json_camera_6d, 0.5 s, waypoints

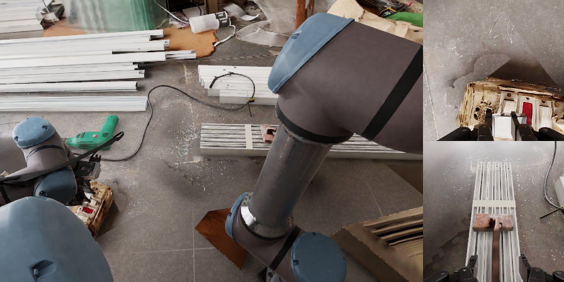R 303 -79 910, -50 51 69, 2 -80 61, 56. L -378 166 821, 0 60 80, -6 80 -60, 25. Camera 819, 0 -61 -79
{"right": {"position": [0.303, -0.079, 0.910], "rotation": [-0.864, -0.321, -0.388, 0.023, -0.795, 0.606], "gripper": 0.056}, "left": {"position": [-0.378, 0.166, 0.821], "rotation": [0.998, 0.050, -0.041, -0.065, 0.796, -0.602], "gripper": 0.025}}

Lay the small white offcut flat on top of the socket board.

{"right": {"position": [0.302, -0.079, 0.910], "rotation": [-0.864, -0.324, -0.386, 0.026, -0.794, 0.607], "gripper": 0.055}, "left": {"position": [-0.378, 0.168, 0.823], "rotation": [0.998, 0.048, -0.045, -0.066, 0.792, -0.606], "gripper": 0.060}}
